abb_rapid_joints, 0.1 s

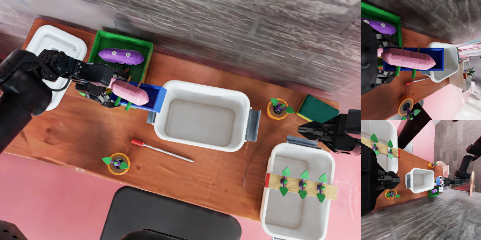R joints -13 -57 26 -101 -17 10 70, 396 -224 225, -2 74 -67, 100 4 1, 0. L joints -9 46 -25 -83 -4 -3 -69, 394 255 93, 3 -63 -77, -100 3 -6, 64. Camera 203 27 1049, 17 5 -99, 27 -96 0
T_ROB_R: MoveAbsJ [-13.5,-57.2,26.2,-101.1,-17.2,9.7,70.4], vmax, fine, tool0;
T_ROB_R: g_MoveTo 0.0;
T_ROB_L: MoveAbsJ [-9.3,45.8,-25.2,-82.8,-4.2,-3.3,-69.2], vmax, fine, tool0;
T_ROB_L: g_MoveTo 64.0;

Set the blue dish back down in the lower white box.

T_ROB_L: MoveAbsJ [-8.3,47.6,-23.7,-86.4,-3.1,-1.2,-69.9], vmax, fine, tool0;
T_ROB_L: g_MoveTo 23.2;
